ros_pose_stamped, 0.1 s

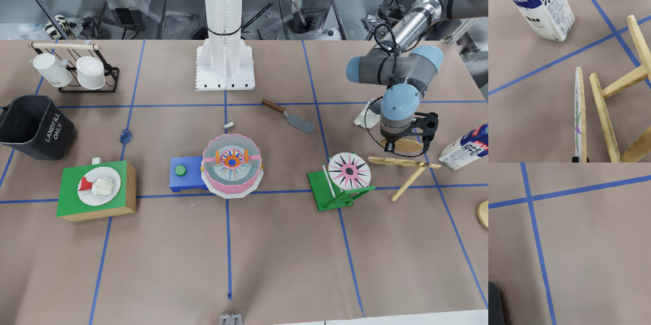R 429 -867 207, -11 -3 -99, -18 -98 4, 87. L 473 571 125, -11 51 -86, 90 -31 -30, 5. Camera 852 -1 823, -41 6 -91, 6 100 4
right_pose: {position: {x: 0.4288, y: -0.8675, z: 0.2072}, orientation: {x: 0.994, y: -0.092, z: -0.053, w: 0.018}}
right_gripper: {position: 0.0870}
left_pose: {position: {x: 0.4731, y: 0.5706, z: 0.1245}, orientation: {x: -0.804, y: -0.531, z: -0.099, w: 0.250}}
left_gripper: {position: 0.0047}

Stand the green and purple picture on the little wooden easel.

left_pose: {position: {x: 0.5004, y: 0.5810, z: 0.1569}, orientation: {x: -0.768, y: -0.629, z: -0.047, w: 0.107}}
left_gripper: {position: 0.0000}
